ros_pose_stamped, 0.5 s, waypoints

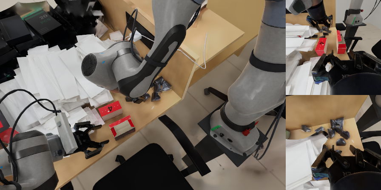R 334 -217 60, -8 -47 -88, -99 16 0, 66. L 261 10 67, -12 -86 -50, -99 13 1, 68. Camera -7 18 810, 38 -29 -88, -59 -80 1
right_pose: {position: {x: 0.3336, y: -0.2174, z: 0.0604}, orientation: {x: 0.627, y: -0.740, z: 0.159, w: 0.186}}
right_gripper: {position: 0.0656}
left_pose: {position: {x: 0.2605, y: 0.0100, z: 0.0673}, orientation: {x: 0.574, y: -0.649, z: 0.325, w: 0.379}}
left_gripper: {position: 0.0678}

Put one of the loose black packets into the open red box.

right_pose: {position: {x: 0.3286, y: -0.2351, z: 0.0265}, orientation: {x: 0.627, y: -0.740, z: 0.156, w: 0.186}}
right_gripper: {position: 0.0652}
left_pose: {position: {x: 0.2460, y: -0.0169, z: 0.0375}, orientation: {x: 0.571, y: -0.652, z: 0.329, w: 0.374}}
left_gripper: {position: 0.0681}
